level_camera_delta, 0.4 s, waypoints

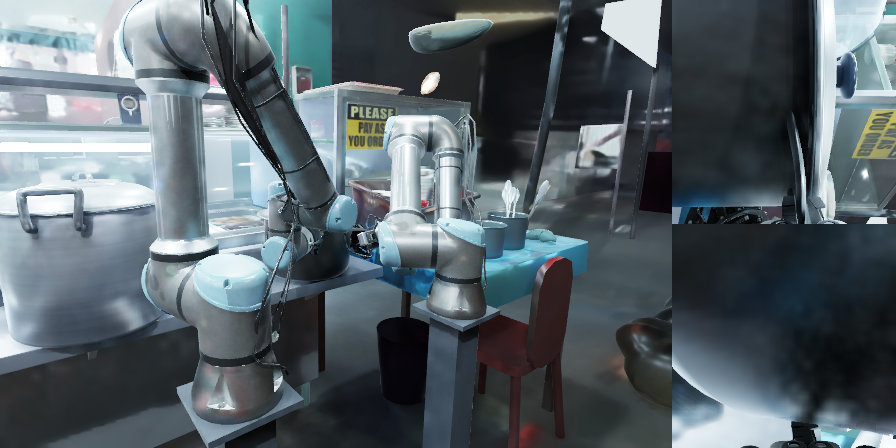R 49 358 1358, -63 42 65, -27 -91 33, 0. L -41 235 1115, 28 0 96, 1 -100 0, 9. Camera 429, 0 20 98, 100 0 0

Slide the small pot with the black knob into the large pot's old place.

R470500477498494499500 L472500478500501499491
